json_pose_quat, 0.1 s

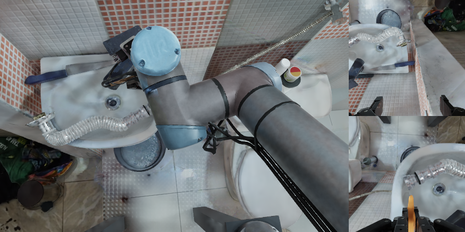R 467 -32 149, 25 3 -97, -4 100 2, 11. L 378 345 432, 50 -1 -86, 2 100 1, 88. Camera 190 -33 776, 28 -8 -96, -11 -99 5
{"right": {"position": [0.467, -0.032, 0.149], "rotation": [0.124, -0.020, 0.992, 0.014], "gripper": 0.011}, "left": {"position": [0.378, 0.345, 0.432], "rotation": [0.260, 0.011, 0.966, 0.000], "gripper": 0.088}}

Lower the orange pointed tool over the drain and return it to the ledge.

{"right": {"position": [0.521, -0.058, 0.082], "rotation": [0.195, 0.036, 0.980, 0.012], "gripper": 0.000}}
